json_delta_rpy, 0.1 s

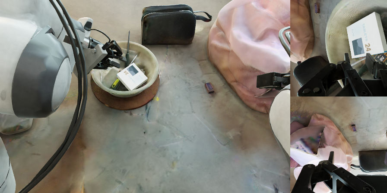R 352 -312 394, 49 -1 -87, -3 100 -3, 88. L 570 115 141, 25 -69 -68, -25 63 -74, 35. Camera -14 -1 859, 53 1 -85, 11 -99 6

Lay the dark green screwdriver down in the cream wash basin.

{"left": {"position": {"x": 16.0, "y": -0.3, "z": 5.4}, "rotation": {"roll": 5.8, "pitch": -2.0, "yaw": -1.1}, "grip": 0.39}}
